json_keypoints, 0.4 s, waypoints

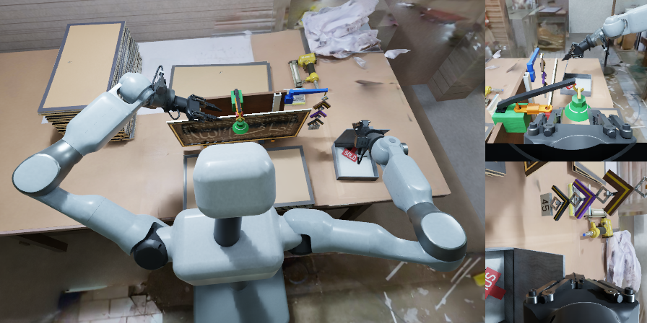R 482 -571 218, 80 -5 -60, 60 -5 80, 0. L 428 1 425, 0 -86 -50, -100 0 0, 41. Camera -193 -37 1215, 47 -3 -88, -9 -100 -1
{"right": {"points": [386.0, -565.5, 290.3, 475.7, -570.7, 210.2, 487.7, -571.7, 226.1]}, "left": {"points": [428.0, 104.4, 485.4, 397.6, 0.6, 425.2, 458.3, 0.6, 425.2]}}

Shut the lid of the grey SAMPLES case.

{"right": {"points": [358.3, -563.4, 283.6, 451.7, -569.5, 207.9, 462.9, -570.5, 224.4]}, "left": {"points": [427.9, 104.2, 485.4, 397.5, 0.4, 425.2, 458.3, 0.4, 425.2]}}
